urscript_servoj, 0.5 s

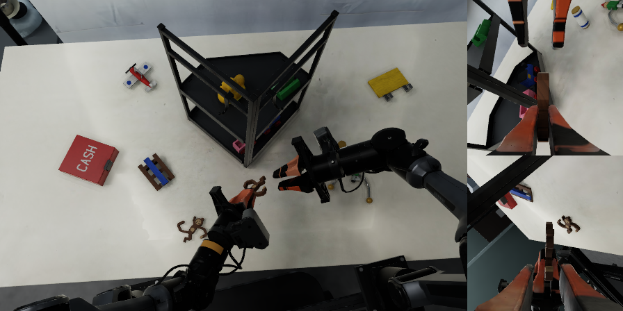R joints 5 97 -46 71 65 4, 242 -54 172, -5 86 -51, -65 -41 -63, 27. L joints -81 84 -21 -62 -48 76, 217 18 146, 74 -52 -42, -65 -41 -64, 9. Camera 73 59 874, 31 -2 -95, -8 -100 -1
servoj([0.0810, 1.6844, -0.8047, 1.2453, 1.1380, 0.0648]) # right
rq_move(187) # right
servoj([-1.4167, 1.4744, -0.3636, -1.0830, -0.8326, 1.3231]) # left
rq_move(233) # left

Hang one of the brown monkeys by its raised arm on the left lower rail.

servoj([0.0723, 1.6755, -0.8050, 1.2246, 1.1351, 0.0768]) # right
rq_move(185) # right
rq_move(255) # left
